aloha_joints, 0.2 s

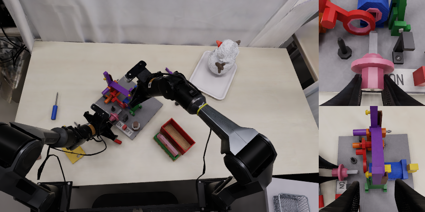R joints 38 102 -81 12 42 -20, 348 7 217, 35 44 -83, 78 -63 0, 39. L joints -28 104 -23 21 -32 -11, 291 115 41, 54 -45 -71, -63 -78 1, 22. Camera -3 0 859, 41 -11 -91, -2 -99 11
[-0.491, 1.810, -0.405, 0.366, -0.550, -0.187, 0.22, 0.662, 1.775, -1.418, 0.212, 0.731, -0.342, 0.39]

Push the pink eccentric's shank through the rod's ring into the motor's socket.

[-0.491, 1.810, -0.405, 0.366, -0.550, -0.187, 0.00, 0.669, 1.822, -1.423, 0.211, 0.685, -0.342, 0.39]
